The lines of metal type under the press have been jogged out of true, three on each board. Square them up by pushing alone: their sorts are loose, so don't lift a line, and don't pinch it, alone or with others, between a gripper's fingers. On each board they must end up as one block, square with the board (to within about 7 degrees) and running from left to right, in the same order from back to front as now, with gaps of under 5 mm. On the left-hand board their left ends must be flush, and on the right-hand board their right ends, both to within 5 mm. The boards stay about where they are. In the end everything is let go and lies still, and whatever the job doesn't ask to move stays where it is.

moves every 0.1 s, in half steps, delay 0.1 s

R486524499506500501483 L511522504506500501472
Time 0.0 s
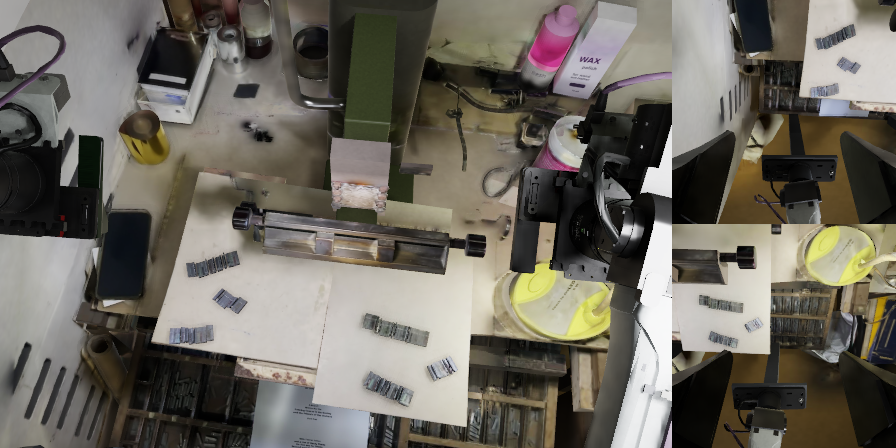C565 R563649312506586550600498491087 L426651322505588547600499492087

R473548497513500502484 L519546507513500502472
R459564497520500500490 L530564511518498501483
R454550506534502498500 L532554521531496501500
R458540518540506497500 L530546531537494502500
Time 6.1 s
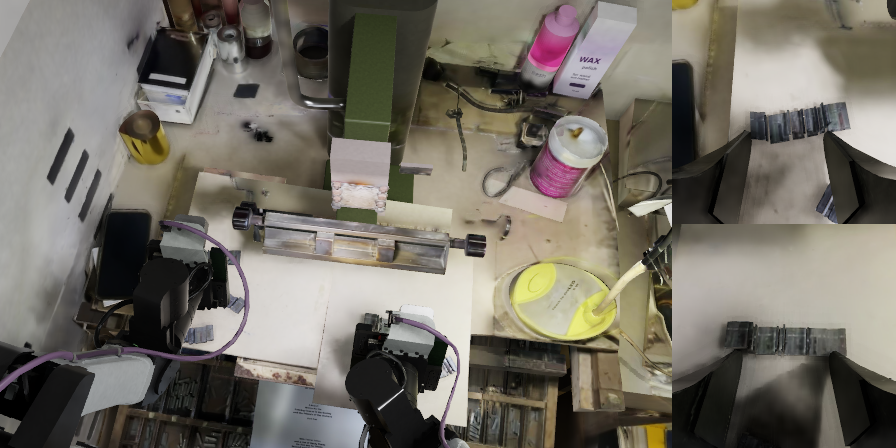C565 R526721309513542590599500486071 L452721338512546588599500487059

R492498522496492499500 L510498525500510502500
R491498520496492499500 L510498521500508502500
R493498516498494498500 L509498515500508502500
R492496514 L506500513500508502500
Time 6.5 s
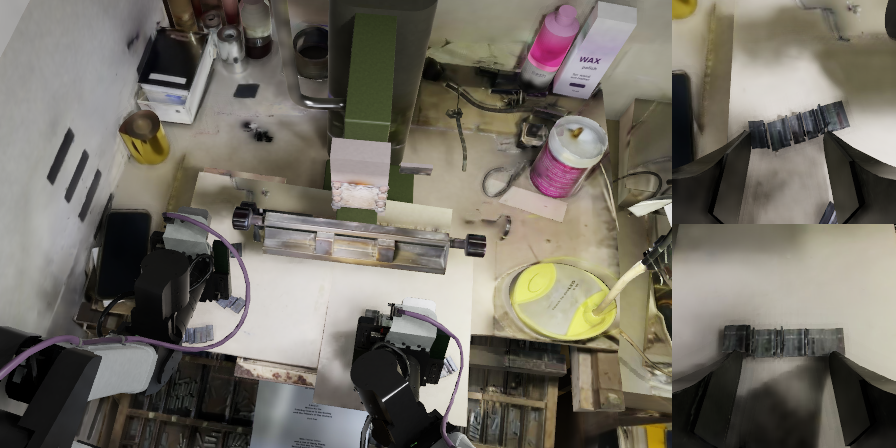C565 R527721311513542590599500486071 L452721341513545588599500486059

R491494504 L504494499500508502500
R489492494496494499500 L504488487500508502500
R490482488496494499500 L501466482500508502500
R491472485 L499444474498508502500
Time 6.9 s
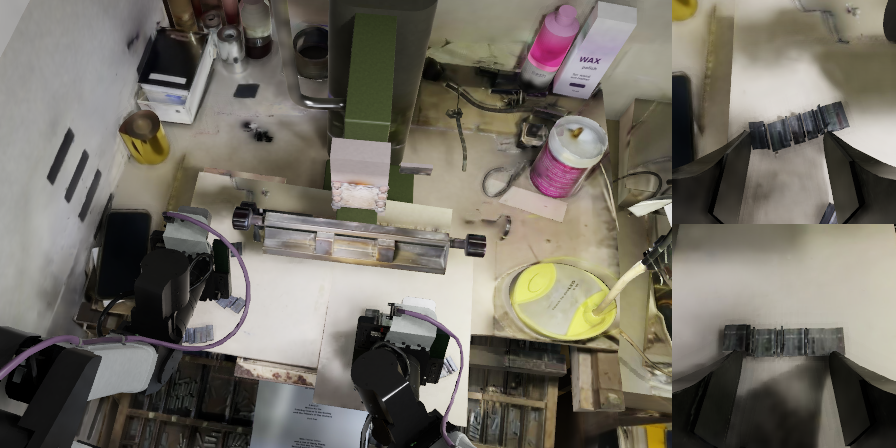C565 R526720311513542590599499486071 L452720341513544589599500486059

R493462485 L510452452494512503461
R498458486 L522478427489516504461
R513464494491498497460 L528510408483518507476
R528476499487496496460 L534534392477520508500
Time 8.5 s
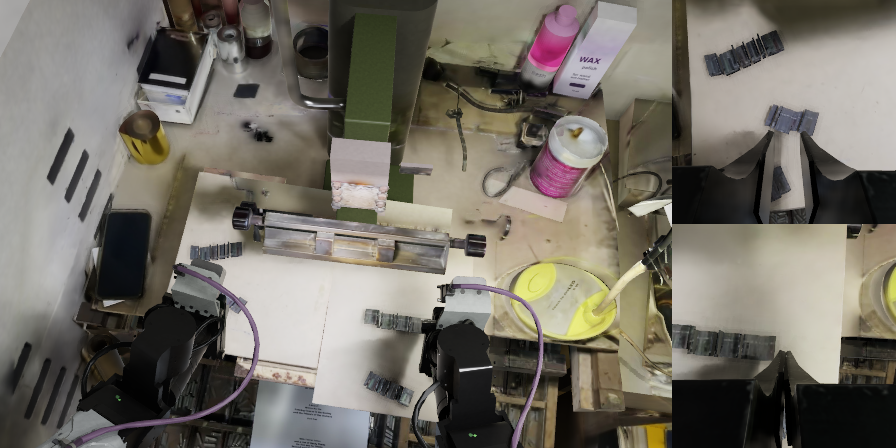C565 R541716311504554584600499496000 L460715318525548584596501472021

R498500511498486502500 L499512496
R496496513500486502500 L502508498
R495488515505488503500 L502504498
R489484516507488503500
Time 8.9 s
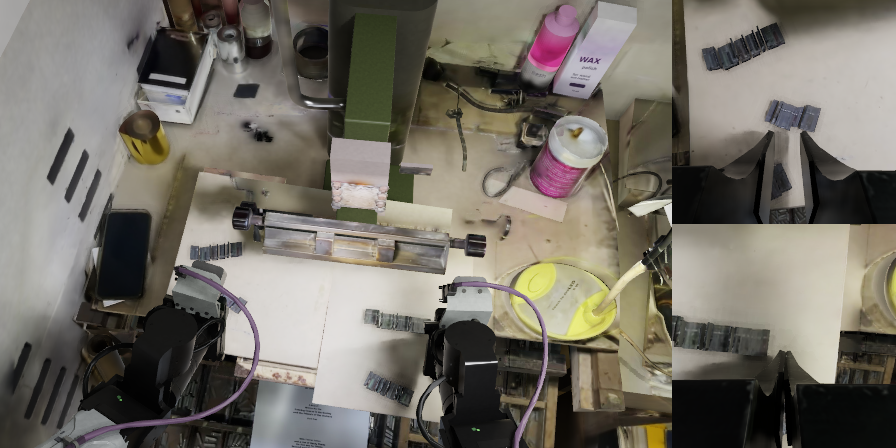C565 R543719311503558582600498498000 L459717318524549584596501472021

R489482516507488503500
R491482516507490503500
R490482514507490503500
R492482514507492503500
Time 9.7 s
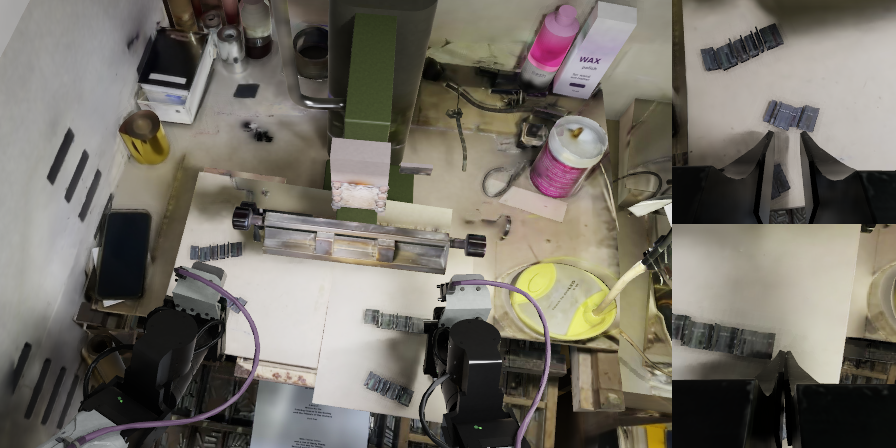C565 R541718312498557582600500503000 L460717318525548584596501472021

R501492506
hold
hold
hold
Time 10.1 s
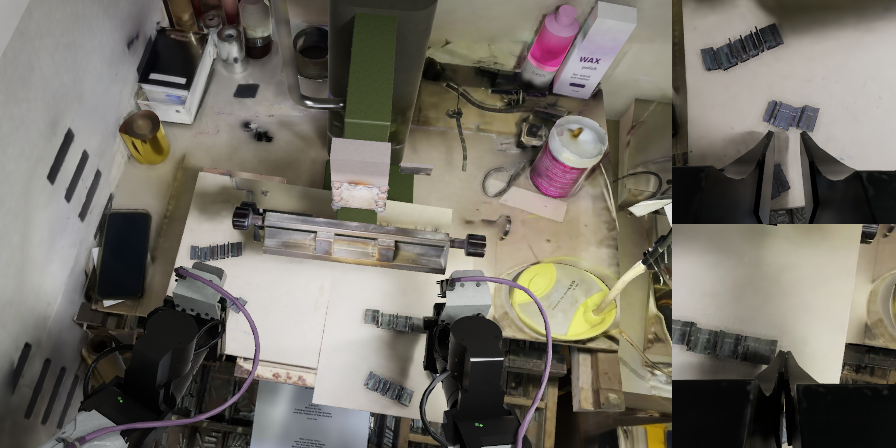C565 R541717313497555583600500504000 L460717318525548584596501472021

hold
R502502500500502500500 L502502500500510500500
R502504502500504500500 L506506499500520500500
R503506504 L510506498500528500500
R505508507500506500500 L514506500500534500500
R504508509500506500500 L514510501502530500500
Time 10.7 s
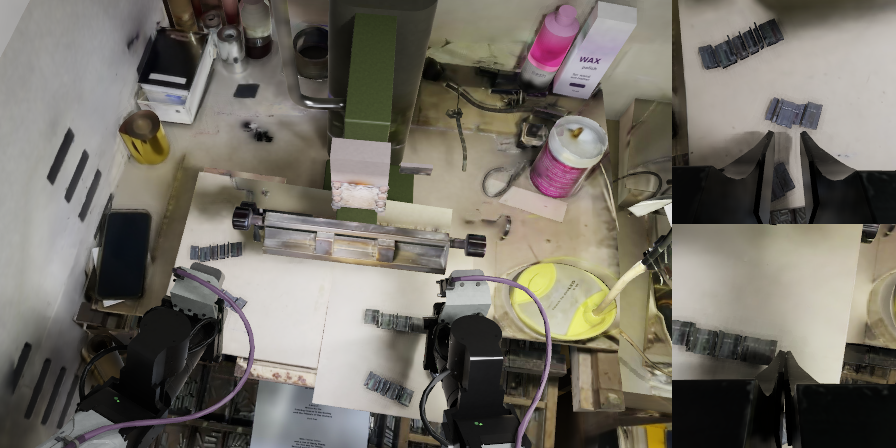C565 R541717313497556583600500504000 L459718318527549583595500469021

R504508511502508500500 L511518502502524500500
R504506511504508501500 L508518501502516500500
R506504509504508501500 L507510505506510499500
R507506507504508501500 L506502509504506499500
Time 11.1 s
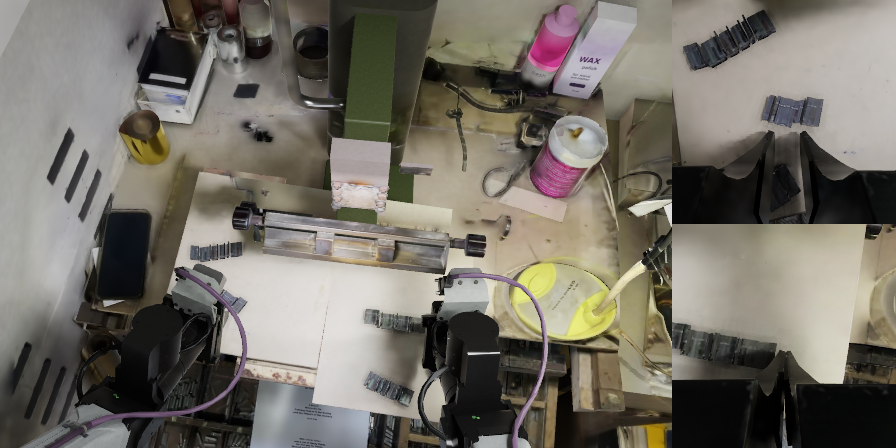C565 R541719314497557582600500504000 L459721318533550580592500462021

R507510503502506500500 L504500513502502500500
R504512499502506500500 L509500517500496500500
R505514495500506500500 L516500523498492500500
R505516493500506500500 L520500531498494502500
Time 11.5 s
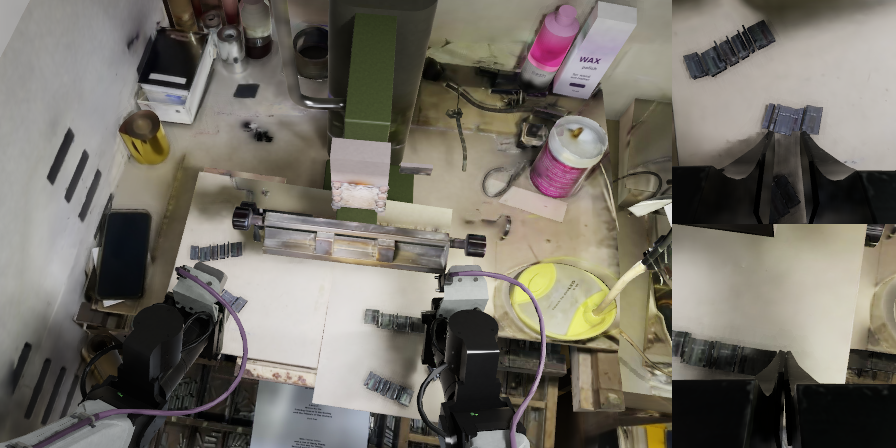C565 R541719315497555583600500503000 L460721320533547582593500462021

R506520491498506500500 L523500537496500503500
R506522489498506500500 L517500540
R506524487496506501500 L515500540
R505524485496506499500 L513500536
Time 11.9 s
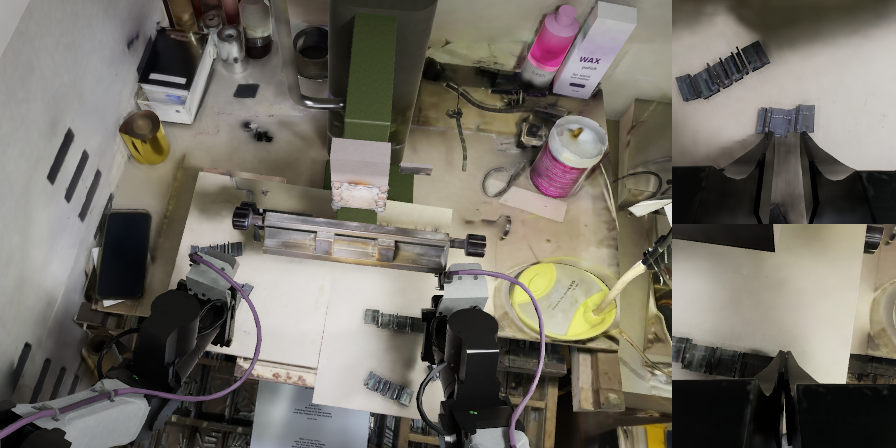C565 R541718317497554584600500503000 L464721325532548582593500463021

R507526482496506499500 L512500532
R505524483496506499500 L511498527
R505524481496508499500 L508500521
R503524481494508499500 L505500515
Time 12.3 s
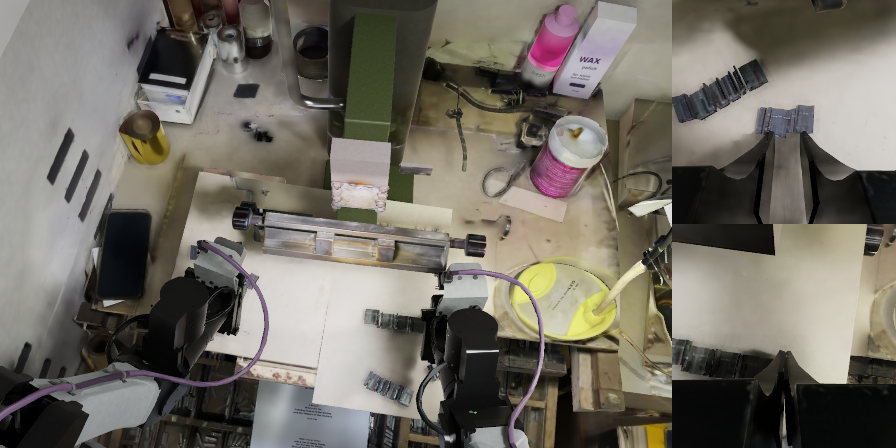C565 R541718317497553585600500503000 L465721329532548582593500463021

R503524481494508499500 L502500512
R497524482494506499500 L498494500
R495522483494506499500 L494490489
R493522485494506499500 L491466481
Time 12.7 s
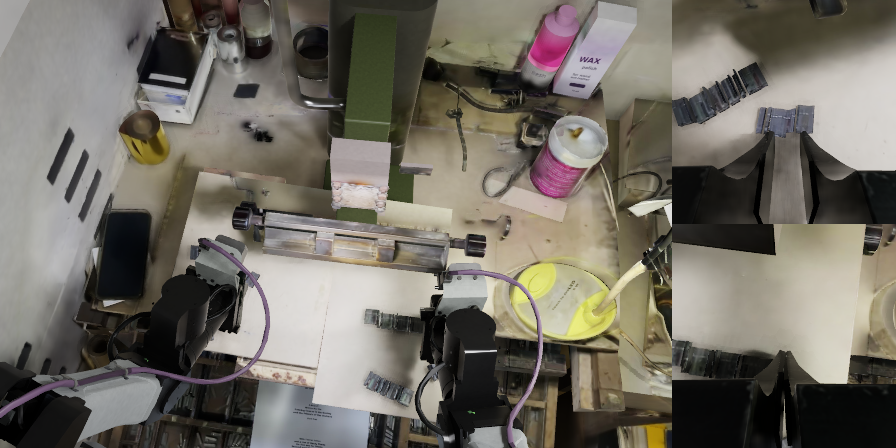C565 R541719317498553584600500503000 L466721329532548582593500463021

R493520485496504501500 L490444477
R494518487496504499500 L472450493494490503479
R492516489496504501500 L459474509487480504479
R490516490496502499500 L438498527481466507491
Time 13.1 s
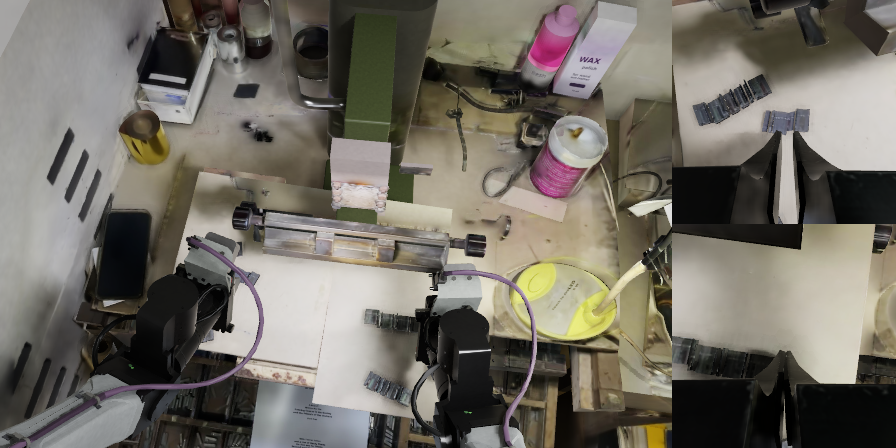C565 R539719317497554584600500504000 L464712328532545584593500464004

R492516489 L427506535481460505500
R496512491 L440506527485468505500
R499512492 L448510526486470502500
R501512492 L455508522488472502500
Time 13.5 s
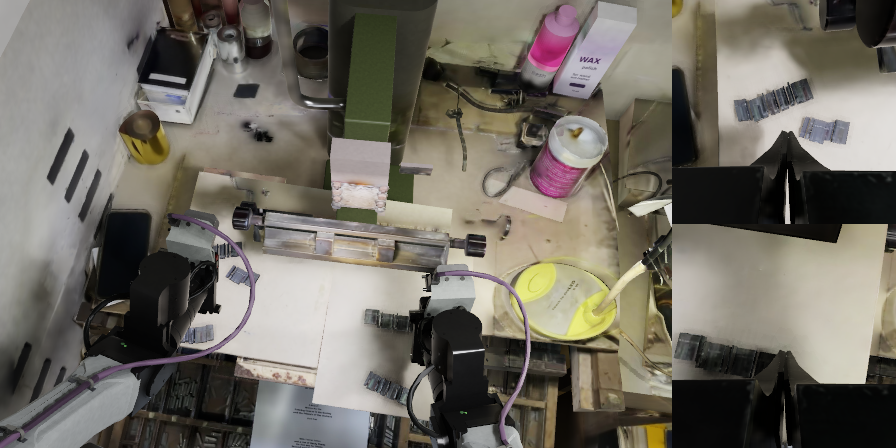C565 R537720316496555584600500505000 L456712333518551584598500479000

R501510492 L456506526490474502500
R499510492 L460500523492476501500
R499510492 L467504518494480501500
R501510492 L474508515494484501500
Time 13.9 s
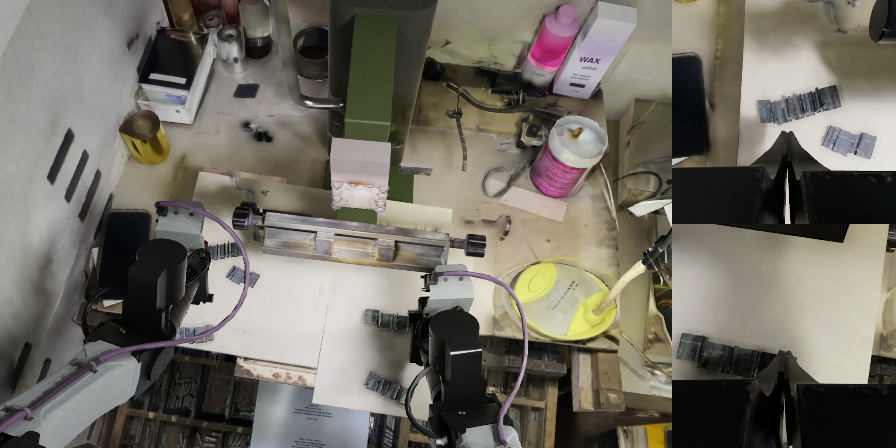C565 R537720316496554584600500505000 L451714336508554584599500490000

R501510492 L480512512496488501500
R501510492 L482508513498490500500
R499510492 L486500515502492500500
R499510492 L489496516504492499500
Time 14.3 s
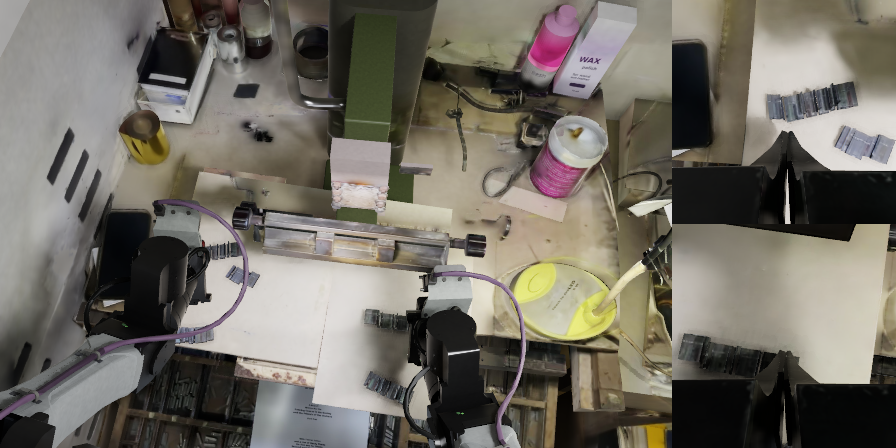C565 R536720316497554584600500504000 L449717336504558581600501494000

R499510492498502500500 L491492516506494499500
R499510492 L493494516506494499500
R499510492 L492494514506494499500
R499510492 L492494512504494499500
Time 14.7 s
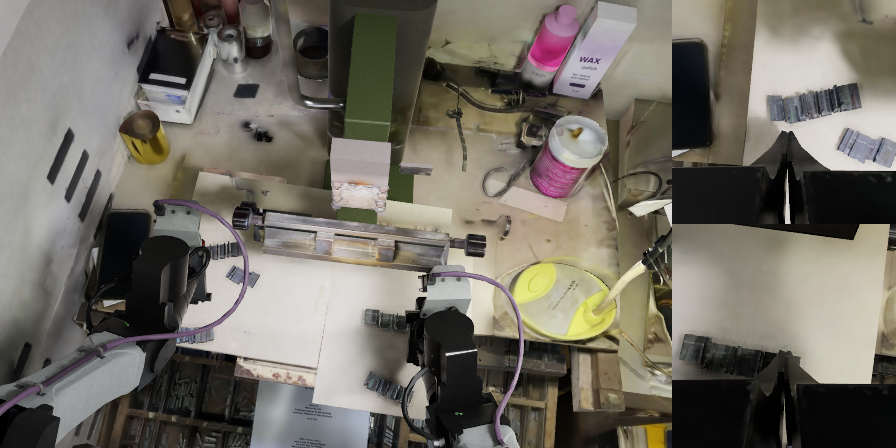C565 R536720316497554584600499504000 L449718337504558582600501495000

R499510492 L492492510504496499500
R501510492 L492492510
R501510492 L492492510
R503510491 L494492509
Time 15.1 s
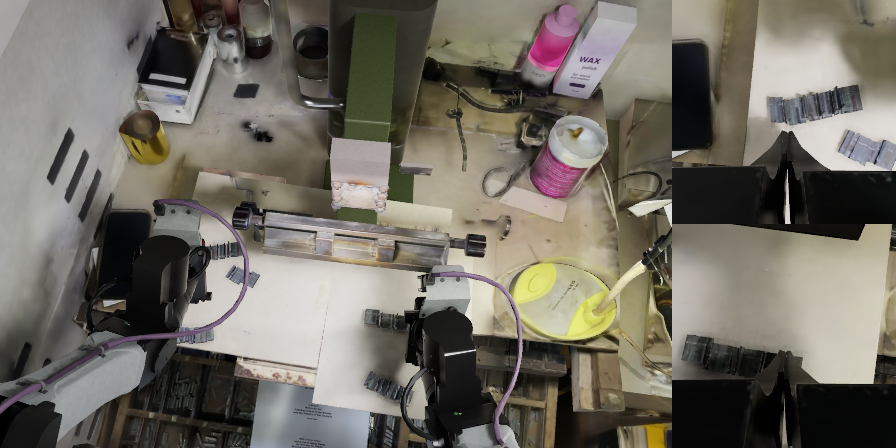C565 R536720316497554584600500503000 L448718337503557582600501495000

R503508491 L495494507
R503508491 L497494507
R503508491 L497496505
R501508492 L499496504
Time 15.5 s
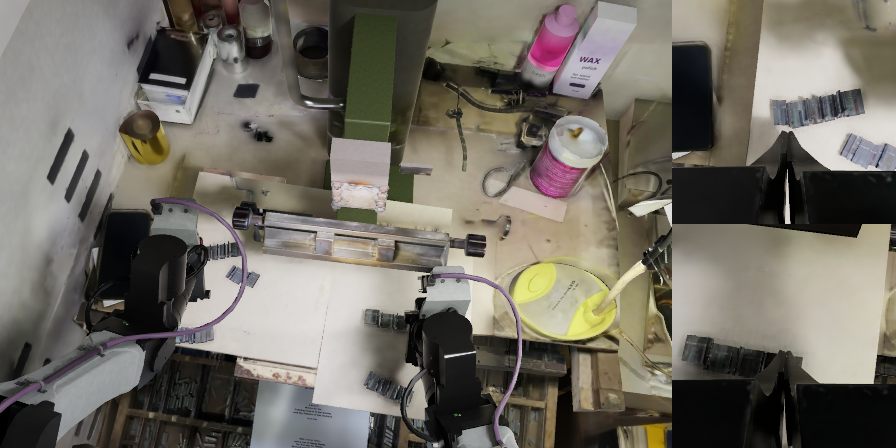C565 R536720316497553584600500503000 L448718338503556582600501496000

R501508492 L501498504
R503508491
R501508494 L501496504
R501508494 L501494504
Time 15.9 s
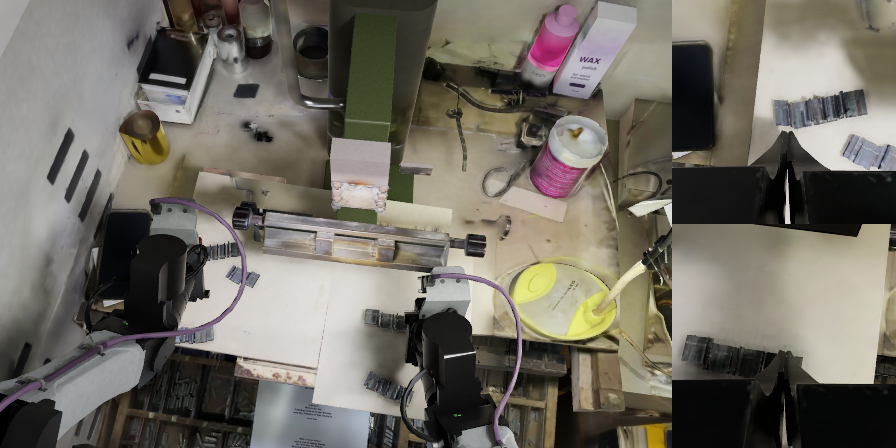C565 R536720316497553585600500503000 L447718338502557582600501497000

R501508494 L501494504
R501508494
R501508494
R501508494
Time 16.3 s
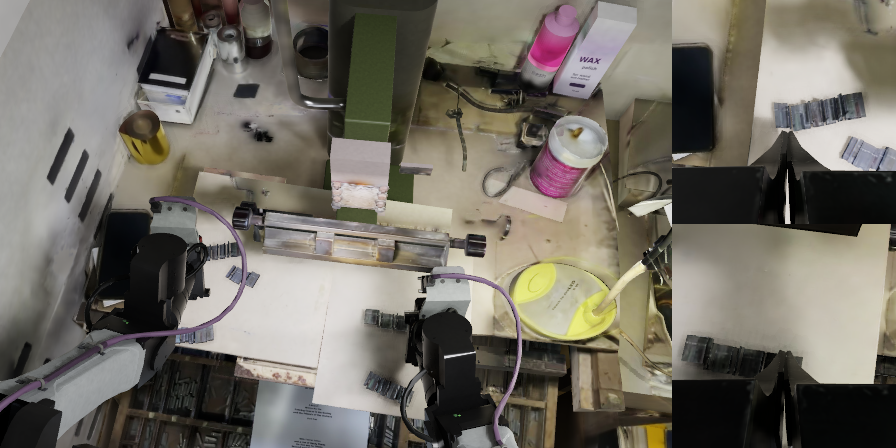C565 R536720316497553585600500503000 L447717338502556583600501497000

R503494493 L498514500
R503482493 L496530503
R511468492 L498536500
R516454499 L499536496
R525448502502500500500 L499522496
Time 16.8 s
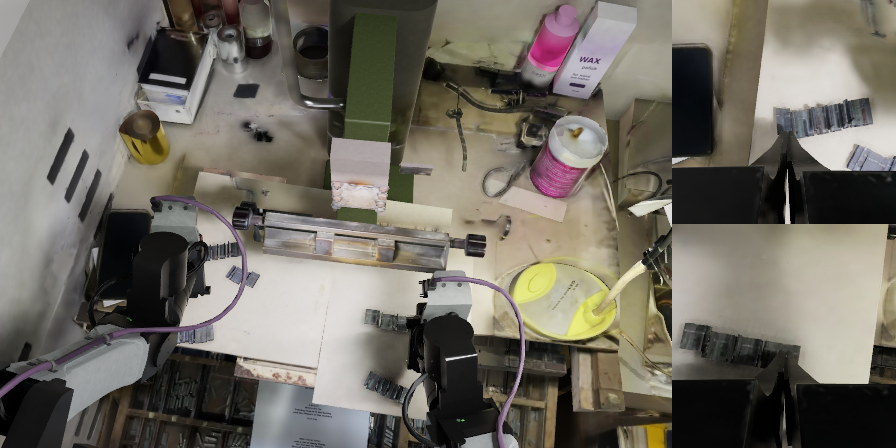C565 R537720313498557582600499503000 L447720340502556583600501498000

R528442507506502501500 L499518496
R519442513511500502500 L499516492
R508454521513496502500 L498516498496504501500
R501464526514494501500 L498514502496504501500
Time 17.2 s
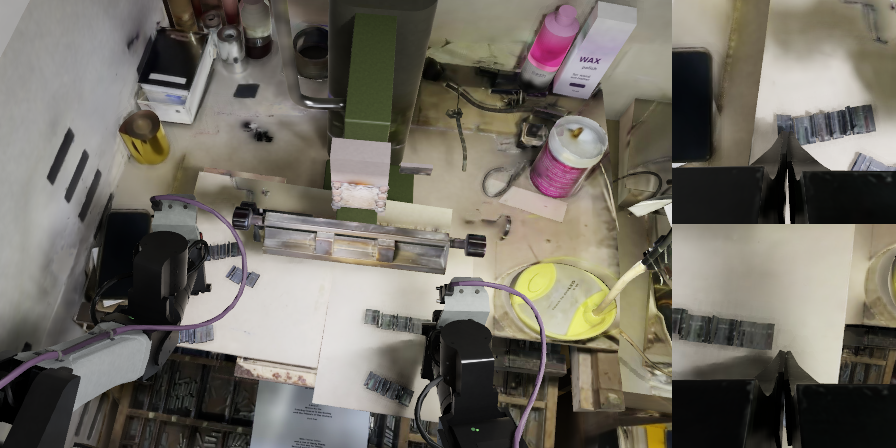C565 R542719309502561580600499498000 L447720341501555584600500498000

R499468531516494501500 L499514506496506501500
R497470531516494501500 L503514504494508501500
R497472531516494501500 L505514505494508501500
R496472533519494503500 L505514505494508501500
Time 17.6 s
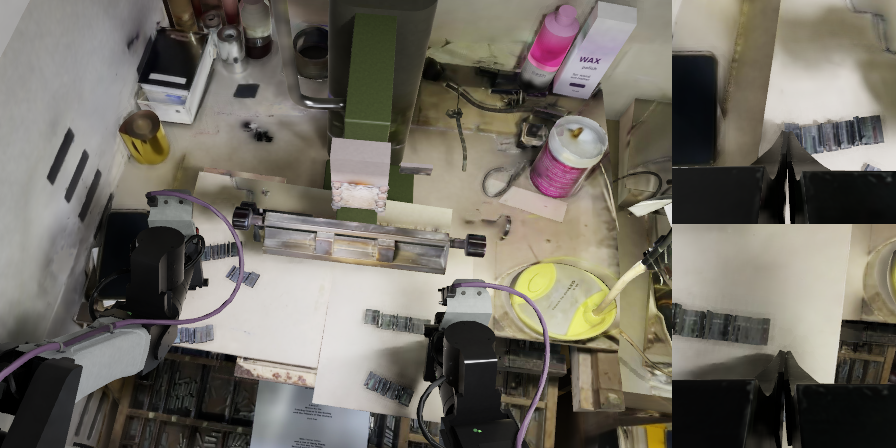C565 R543720308503562578600498498000 L445720343499554584600500500000

R495466538521494502500 L507512505494508501500
R495464540521494502500 L509512503494508501500
R495464540521494502500 L508512501494508501500
R495464540521494502500 L509514496494510501500
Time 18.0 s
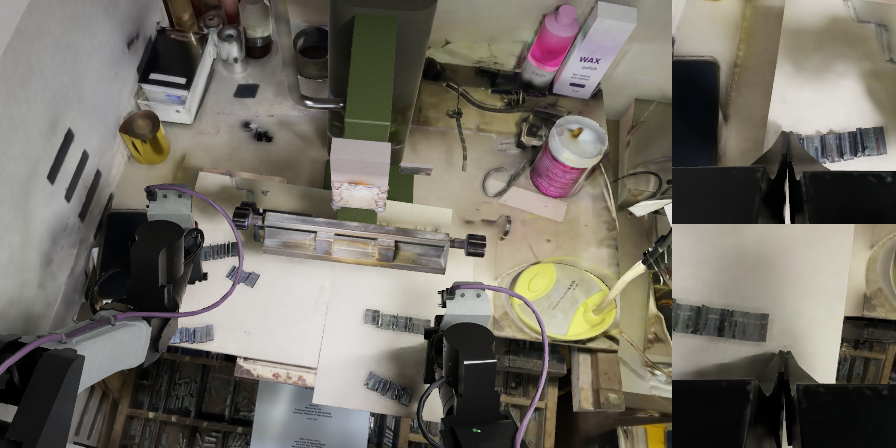C565 R543721307502563578600498498000 L445720345499554584600501501000

R495464538521496502500 L509514494494510501500
R494464536521496502500 L509516492494510501500
R494464534519496503500 L511514492494510501500
R496464533519494503500 L511514492494508501500
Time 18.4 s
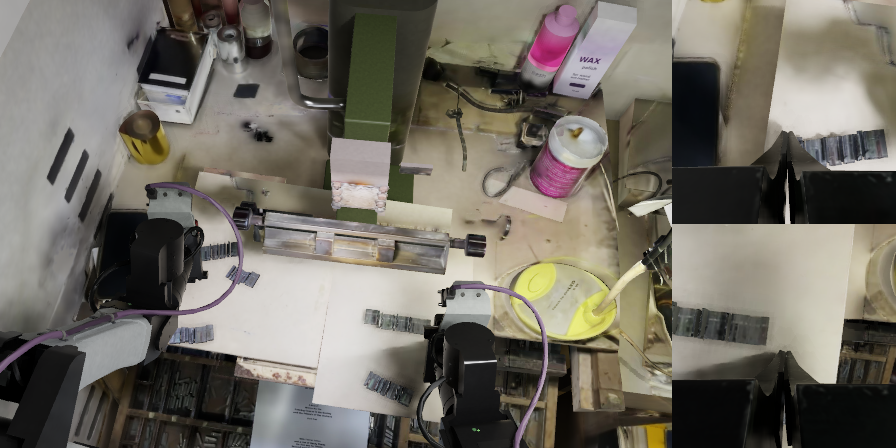C565 R543721308502562579600499498000 L445720346499554584600501501000

R496464533518496501500 L511512492494508501500
R495466529516496501500 L509512492494508501500
R496472525512498500500 L507512493494506499500
R497478519510498500500 L507512493496506499500
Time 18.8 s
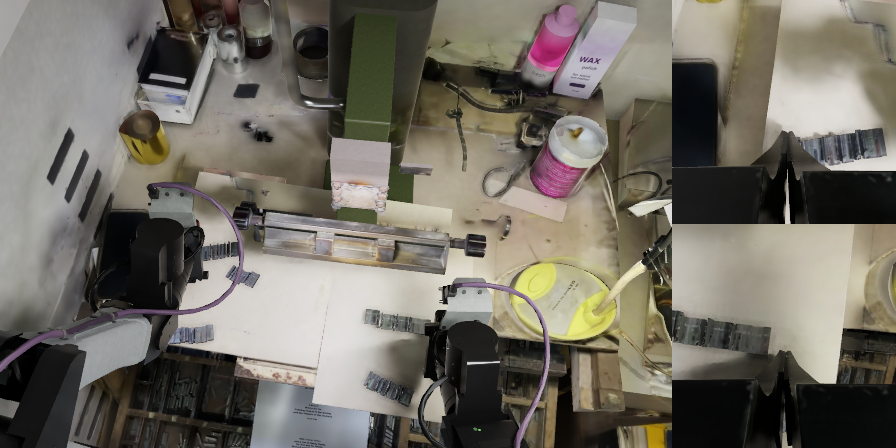C565 R542719310501558581600499500000 L445720346500554584600501499000

R499482514506498501500 L503512491
R498486511 L501512492
R499490508 L500512490
R501494504 L500512490
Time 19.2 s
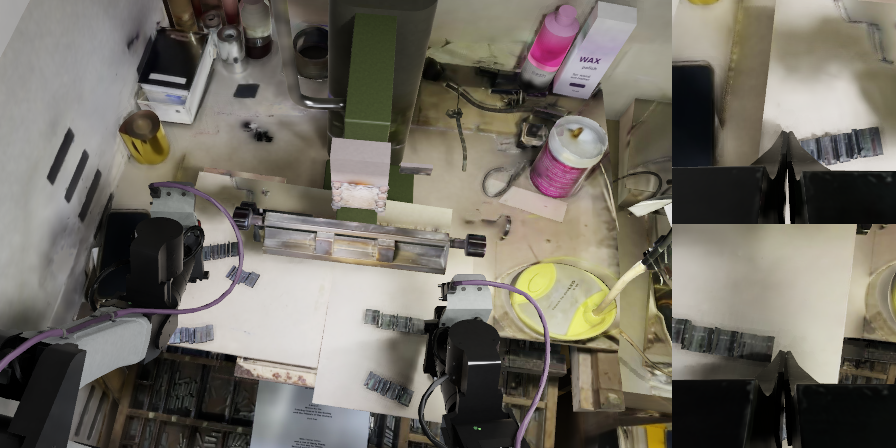C565 R542717312499556583600500501000 L446720346502554584600501497000

L500510490
L500510490
L499510492
L498510490
L499510492
R501510506500504500500 L499496492
R502520514 L499482492
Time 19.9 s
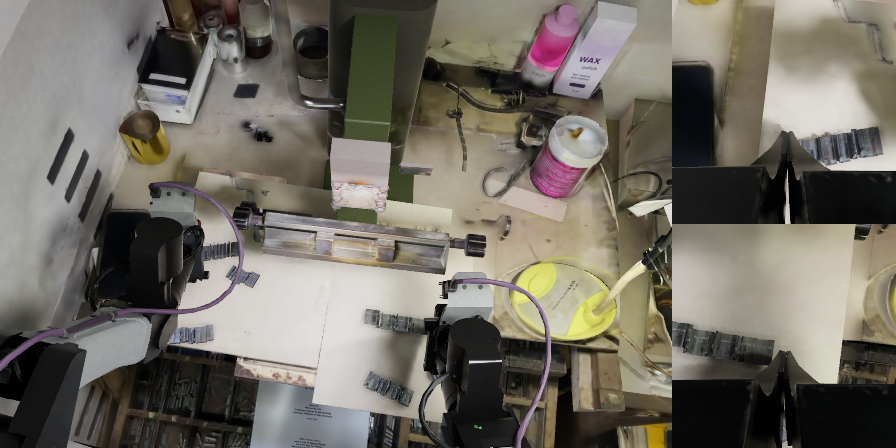C565 R542717312500555583600500501000 L446720346502554584600500497000

R500524514 L501474486
R500518512 L504468479
R499510508506504501500 L512466474
R500510502506504501500 L517466473
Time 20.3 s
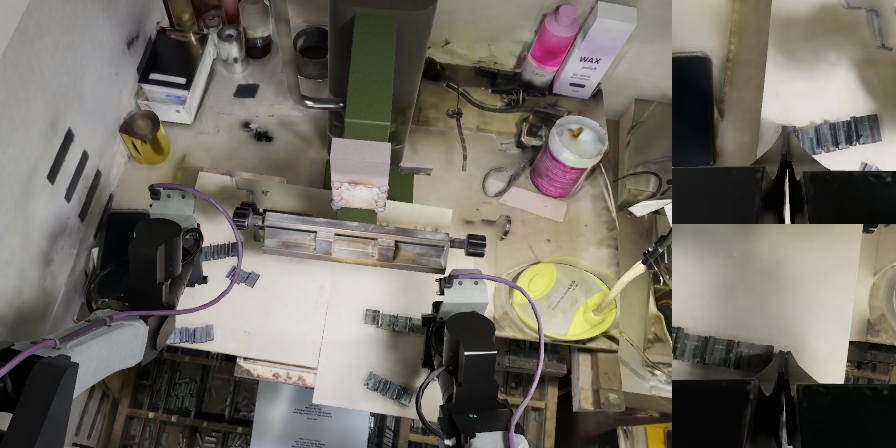C565 R542720314500557582600499501000 L446720343503558582600500496000

R503516493 L523474471506496501500
R506518489 L520482474508492501500
R500518486498506500500 L506490491510488500500
R495518485496506499500 L495492505514486500500
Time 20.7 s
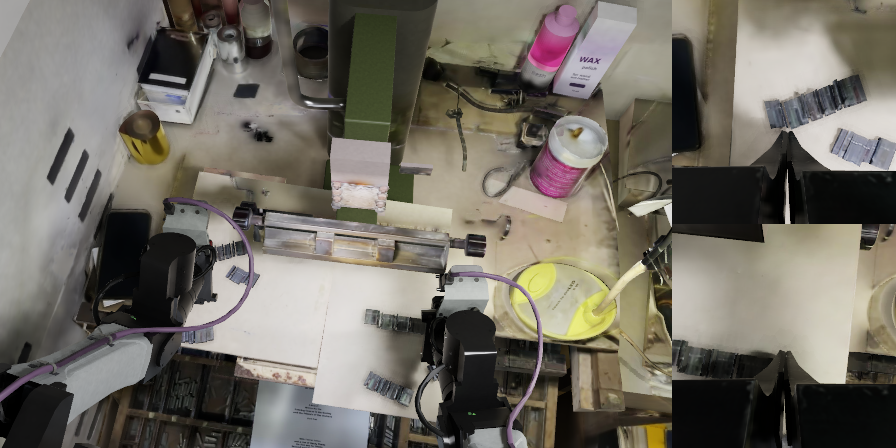C565 R541719316499554584600500501000 L451721337507561579600500491000

R487520486496504499500 L490492510512488500500
R485518486494502499500 L490494512510488500500
R486518488 L492496510509490503500
R488514490496502499500 L489498506507490503500
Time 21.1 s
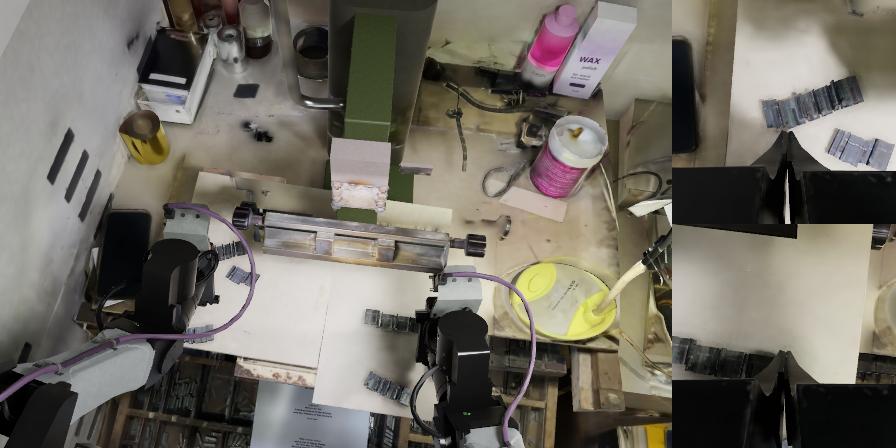C565 R539720316498554584600500502000 L452721337507558581600499492000

R484514493 L489500504505490503500
R486512492496500501500 L488500502503490504500
R488512492 L488500502503490504500
R490512492 L488500500503490504500
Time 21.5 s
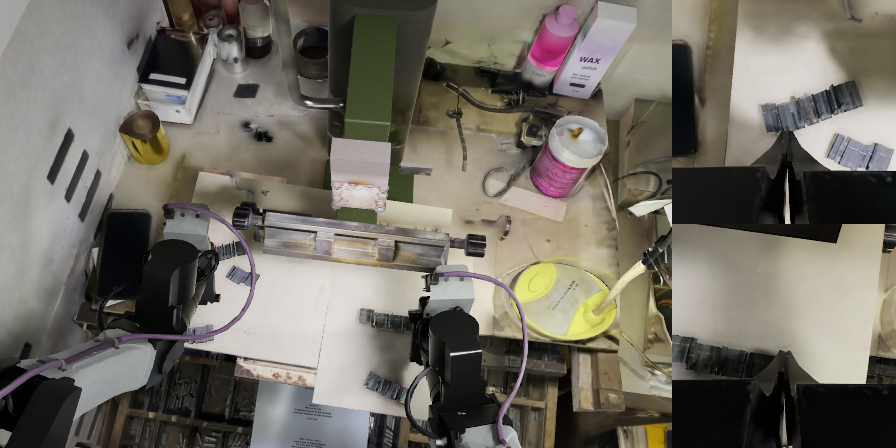C565 R537720317497554584600499504000 L452721338507556582600499492000

R490512492 L488500500503490504500
R492512491 L488500500501490504500
R499512492 L488502500501490504500
R501512492 L490502500501492504500
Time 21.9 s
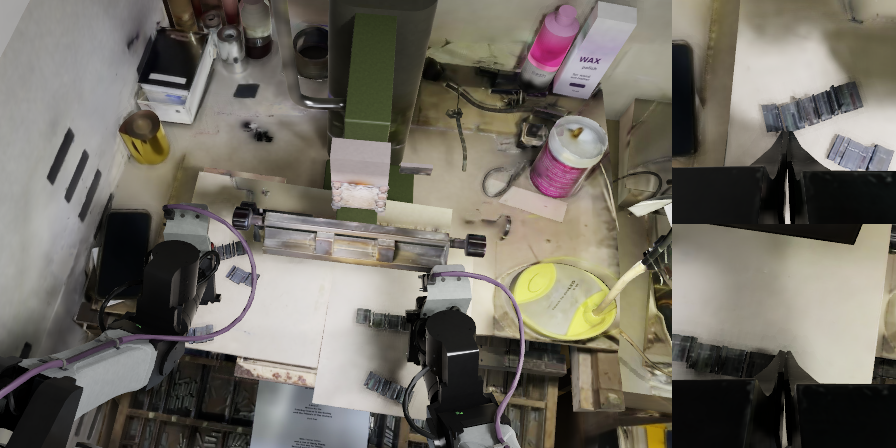C565 R536720317496554584600500505000 L452721338506556583600499494000

R501512492 L490500500501494504500
R501512492 L490502500
R501512492 L494502499
R501512492 L496502499
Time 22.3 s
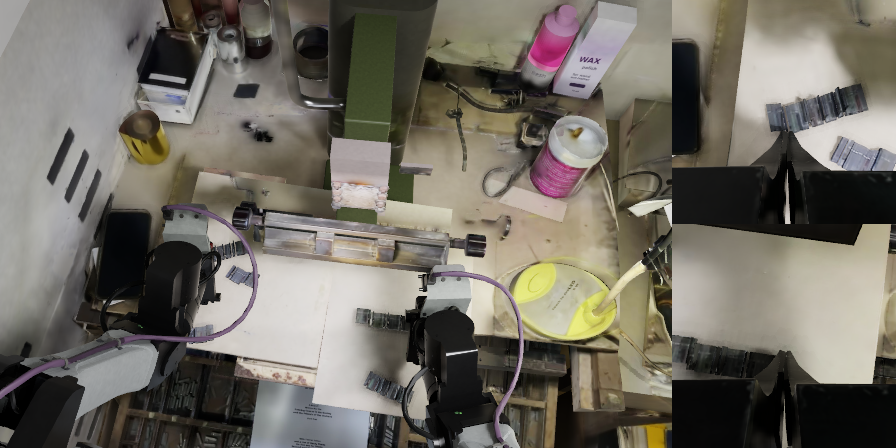C565 R536720317497553584600500504000 L451721338503555583600500497000

R500512490
R500512490
R500512490
R500510490494498499500
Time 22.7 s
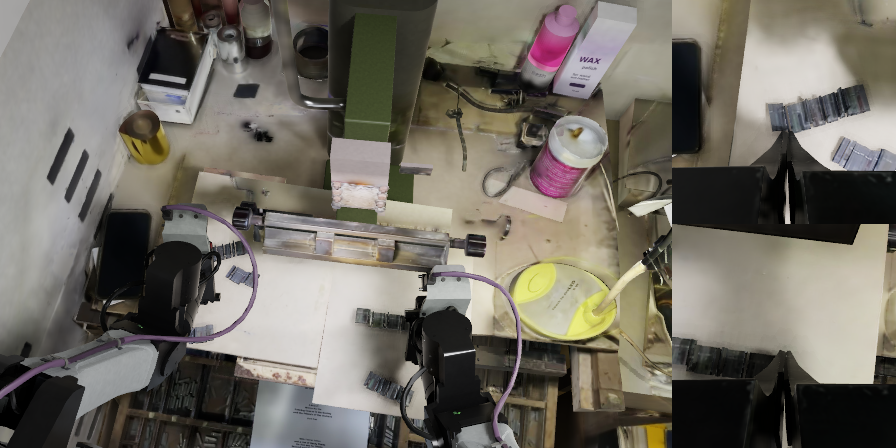C565 R536720317498553585600500502000 L451721338502555583600501497000

R501510492496498499500
R501498494496498499500 L504500497
R502484498 L508500497498500500500
R504470491 L512502498
R507458482 L516502501498502500500
R512450467500500500523 L516504509
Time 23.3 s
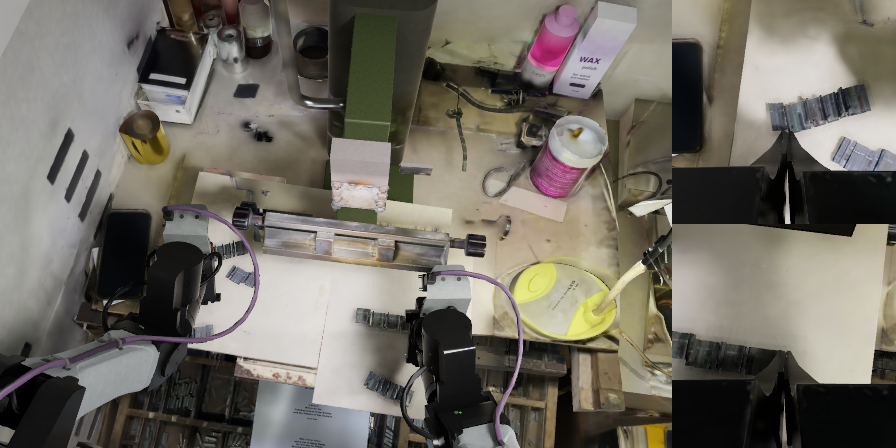C565 R536719315499556583600499502000 L450721338501555583600502498000

R515450457502502500523 L515504516497506496500
R519462438500506500518 L514504520497508496500
R524478420498510500500 L512504520495510495500
R525496426494510499500 L511504516495510497500
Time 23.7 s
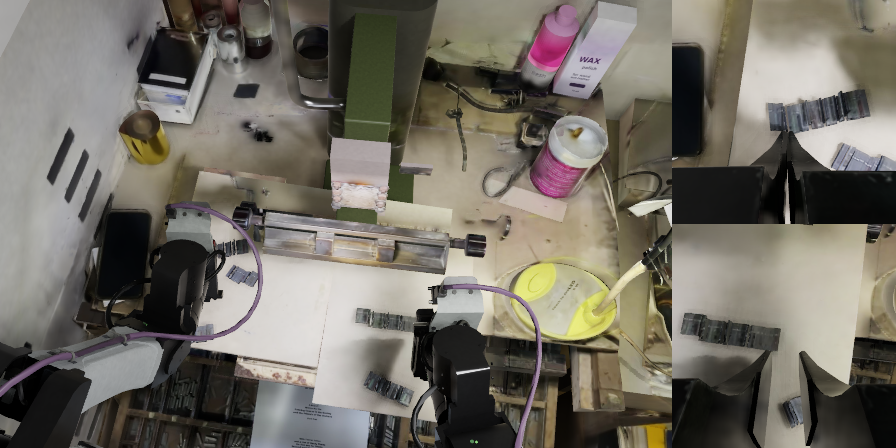C565 R538711309498553585600501501022 L451721339500554584600502498000

R527516424489512496500 L509504517495510497500
R528528428487512494500 L509504515495510497500
R526530432487512494500 L509504517495510497500
R527522444491512496500 L509504515495510497500
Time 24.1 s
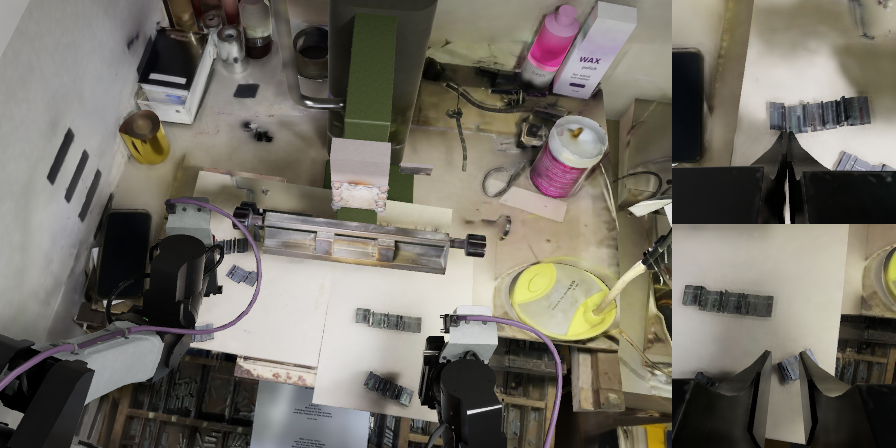C565 R540710299501554584600501498022 L451721341500554584600502498000

R523520457495510497500 L509504515495510497500
R520526466495508497500 L509504515495510497500
R518524474497508496500 L509504515495510497500
R515520481497506496500 L509504515495510497500
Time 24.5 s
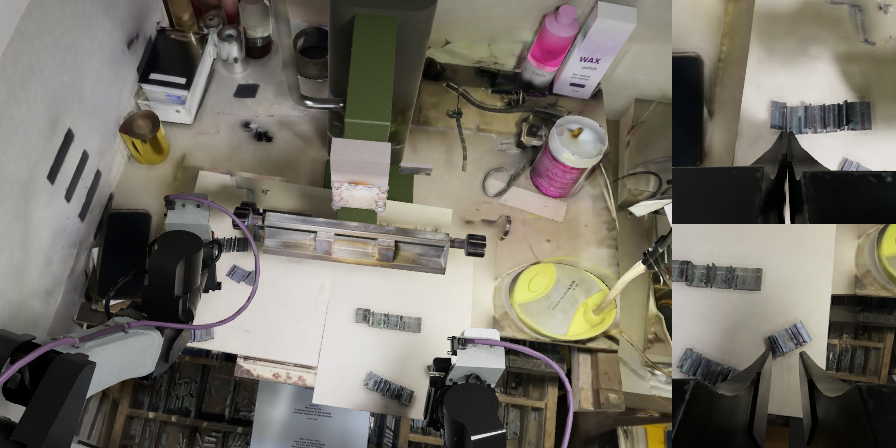C565 R542712293503555583600501495022 L450721343501554584600502497000

R512512488500506498500 L510504512493510497500
R509508494504506497500 L511504514493510497500
R508506499504504499500 L509502517495510497500
R509506503506504499500 L509502517495508497500
